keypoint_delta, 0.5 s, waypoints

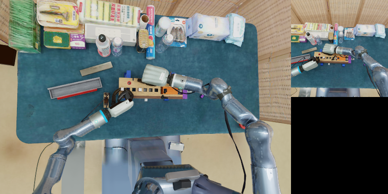R 158 792 99, -23 90 -36, -96 -14 25, 0, tips -13 101 103, -34 106 135, -40 78 98, -55 78 85, -68 79 71. L 48 776 70, 1 50 87, 100 0 -1, 13, tips -7 100 111, 11 111 143, 17 79 86, 33 80 75, 51 81 70. Camera 948, 20 98 4, 98 -20 0

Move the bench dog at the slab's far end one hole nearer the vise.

R503512497508501499508503499t500500500i500499500 L499481500489500501514501500i500500500l500500500
